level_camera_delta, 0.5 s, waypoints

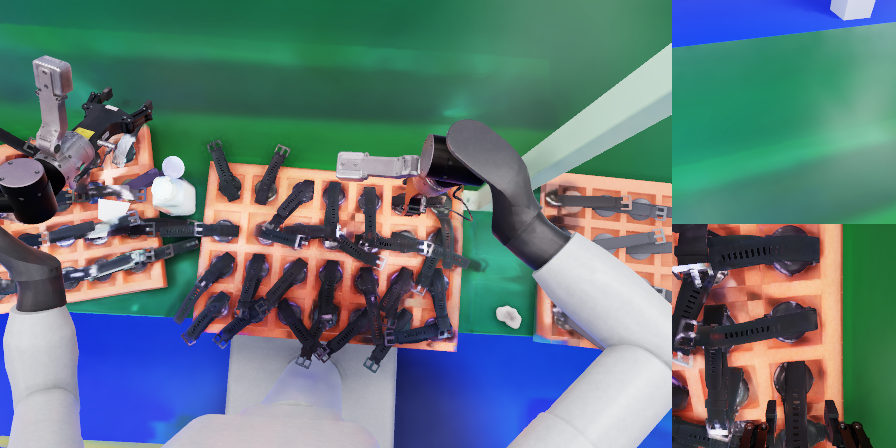R 125 908 177, -12 99 2, 13 0 99, 40. L -372 861 334, 27 59 76, 95 -3 -32, 71. Camera 1010, 0 99 13, 100 0 0

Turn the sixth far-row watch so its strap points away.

R510531497500499500499
